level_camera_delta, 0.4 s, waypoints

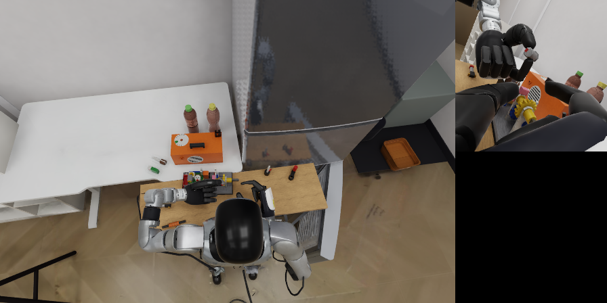R 47 959 329, -92 -17 36, 39 -48 78, 34, tips -19 98 189, -19 145 197, -18 101 111, -37 101 107, -57 105 101. L -28 925 345, 86 -46 24, 42 88 21, 16, tips 9 104 188, 12 136 192, 12 102 112, 31 108 109, 50 113 101. Camera 1120, -1 89 46, 100 1 0

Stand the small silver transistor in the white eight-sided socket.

R496501497500499501502t500501500i500499500m500500500r500500500 L520502499494489478484t500499500
